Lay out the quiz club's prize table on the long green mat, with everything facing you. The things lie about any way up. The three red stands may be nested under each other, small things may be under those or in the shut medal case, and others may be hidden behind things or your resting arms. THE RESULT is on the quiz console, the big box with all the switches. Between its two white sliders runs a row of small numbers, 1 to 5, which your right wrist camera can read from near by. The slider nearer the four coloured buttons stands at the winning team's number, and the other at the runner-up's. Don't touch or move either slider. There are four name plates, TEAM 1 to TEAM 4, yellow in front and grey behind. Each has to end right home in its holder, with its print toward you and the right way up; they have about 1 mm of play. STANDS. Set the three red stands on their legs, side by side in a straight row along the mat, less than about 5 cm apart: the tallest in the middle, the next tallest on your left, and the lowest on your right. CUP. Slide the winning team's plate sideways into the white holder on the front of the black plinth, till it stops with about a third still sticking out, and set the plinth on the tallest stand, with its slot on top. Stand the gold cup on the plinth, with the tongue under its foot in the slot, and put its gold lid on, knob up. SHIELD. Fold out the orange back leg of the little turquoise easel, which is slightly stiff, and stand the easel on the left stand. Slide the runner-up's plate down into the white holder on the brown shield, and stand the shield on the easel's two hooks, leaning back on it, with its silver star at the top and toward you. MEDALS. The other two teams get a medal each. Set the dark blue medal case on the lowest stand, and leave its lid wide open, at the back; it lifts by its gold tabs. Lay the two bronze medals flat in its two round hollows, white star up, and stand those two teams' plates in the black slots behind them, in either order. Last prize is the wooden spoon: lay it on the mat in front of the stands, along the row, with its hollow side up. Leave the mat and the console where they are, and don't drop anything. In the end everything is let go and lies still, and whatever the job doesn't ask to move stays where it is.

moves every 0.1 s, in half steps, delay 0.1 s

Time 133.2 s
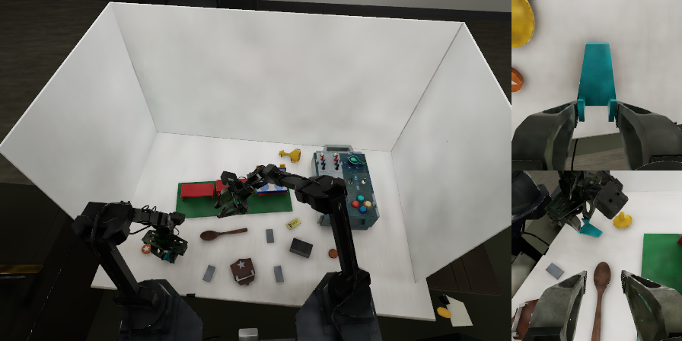C555 R469731367424551460468525592040 L425756331493596474404500529038

R556474510493484510500 L516442521509504496490
R543474520493484513500 L532456536517506492490
R533474520492480519500 L551468554526510488490
R525482516492480519500 L554472557529510485490
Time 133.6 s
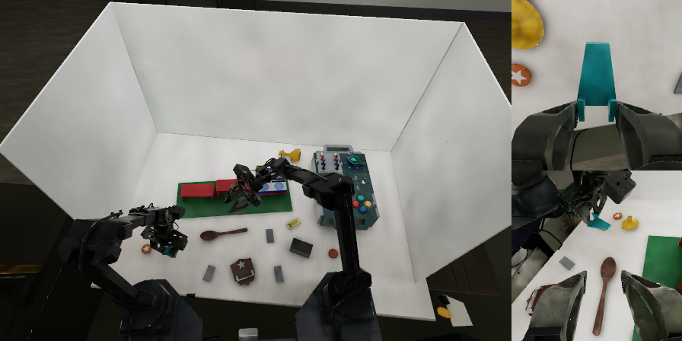C555 R478725370424543451458525587040 L428747335496598480405502530038

R529490521491478517500 L559472558531510484490
R533488523491478517500 L563470560532510483490
R530490520491478517500 L561472554529510485490
R534492522491478517500 L561470554529510485490
